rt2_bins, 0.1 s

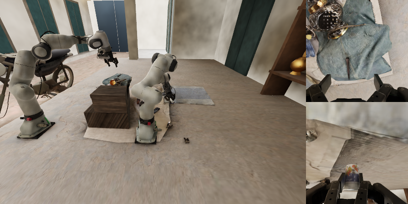R 420 -717 56, -72 -32 -62, 40 -92 2, 33. L 537 -60 415, 29 -8 -95, 26 97 0, 88. Camera -814 -565 745, 87 5 -49, 5 -100 0

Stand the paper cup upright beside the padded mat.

0 128 128 128 128 128 128 254 128 128 128 128 128 128 0
